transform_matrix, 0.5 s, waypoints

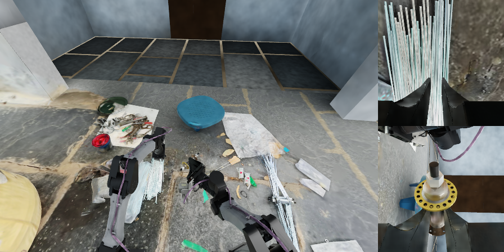R 361 -43 217, 64 76 -5, 5 2 100, 17. L 491 149 24, 33 2 -94, 9 -100 1, 14. Camera -44 -53 876, 70 2 -71, 3 -100 0
right matrix: -0.764 0.050 0.644 0.361 0.645 0.022 0.764 -0.043 0.024 0.998 -0.049 0.217; gripper: 0.017
left matrix: 0.941 0.090 0.326 0.491 0.087 -0.996 0.023 0.149 0.327 0.006 -0.945 0.024; gripper: 0.014

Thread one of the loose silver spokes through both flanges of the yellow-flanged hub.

right matrix: -0.764 0.049 0.644 0.363 0.645 0.020 0.764 -0.043 0.024 0.999 -0.047 0.219; gripper: 0.000
left matrix: 0.945 0.084 0.315 0.490 0.086 -0.996 0.007 0.147 0.314 0.020 -0.949 0.021
